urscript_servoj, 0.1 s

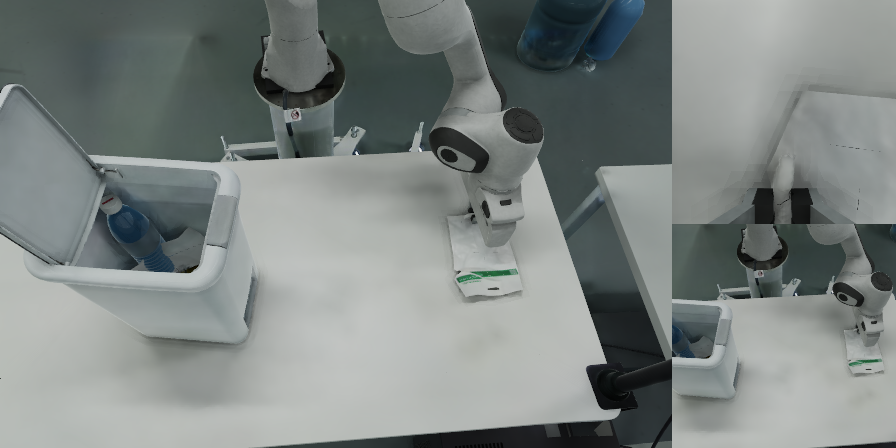R joints 13 40 20 -117 -28 152 8, 479 327 17, 0 0 -100, 100 1 0, 9. Camera 915 -42 859, -47 8 -88, 15 99 1
servoj([0.2218, 0.7008, 0.3445, -2.0386, -0.4971, 2.6586, 0.1416])
rq_move(227)

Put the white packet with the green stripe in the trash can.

servoj([0.2204, 0.7014, 0.3459, -2.0375, -0.4970, 2.6563, 0.1396])
rq_move(255)
